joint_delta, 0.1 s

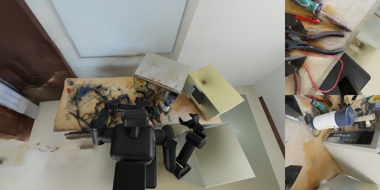R joints 34 -8 -58 -139 -3 41 73, 273 -439 151, 75 30 -59, 38 -93 1, 103. L joints -59 8 -90 -104 -27 45 -84, 286 -133 24, -9 -13 -99, -66 75 -4, 48. Camera -163 -43 1329, 47 0 -88, 5 -100 2

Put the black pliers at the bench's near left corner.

L504500498506500496506458
